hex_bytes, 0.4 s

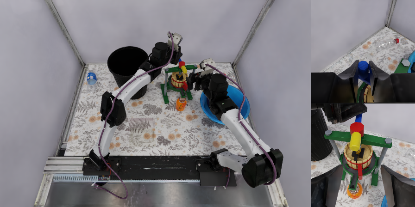R 185 651 546, -34 16 93, 94 -1 35, 69. L 124 638 702, 66 11 74, 75 0 -67, 18. Camera 961, -1 86 51, 100 1 0

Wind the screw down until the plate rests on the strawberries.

80080080080080080034B8047E679F8018157FDFFF
